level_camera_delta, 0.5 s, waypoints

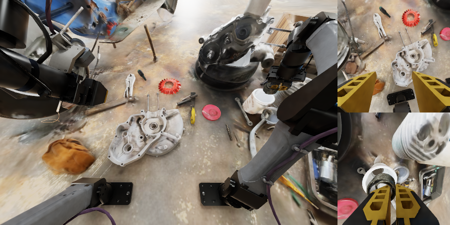R 471 362 337, 39 92 -1, 77 -33 -55, 6. L -225 238 206, 12 89 45, 97 0 -26, 67. Camera 531, -1 86 51, 100 1 0

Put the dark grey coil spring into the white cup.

R500553502500500501494 L500500500500500500501
